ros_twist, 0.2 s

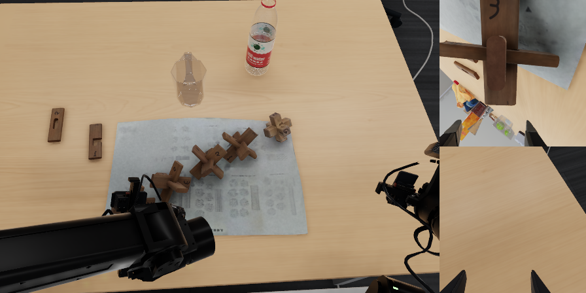R 203 -379 142, 67 -26 -70, -37 -93 0, 45. L 193 167 91, 60 46 -65, -79 20 -59, 45. Camera -1 4 704, 46 -5 -88, -5 -100 3

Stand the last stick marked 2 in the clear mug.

right_twist: {linear: {x: 0.000, y: 0.000, z: 0.000}, angular: {x: 0.00, y: 0.00, z: 0.00}}
right_gripper: {position: 0.046}
left_twist: {linear: {x: 0.060, y: 0.128, z: 0.074}, angular: {x: -0.36, y: -0.08, z: 0.90}}
left_gripper: {position: 0.046}
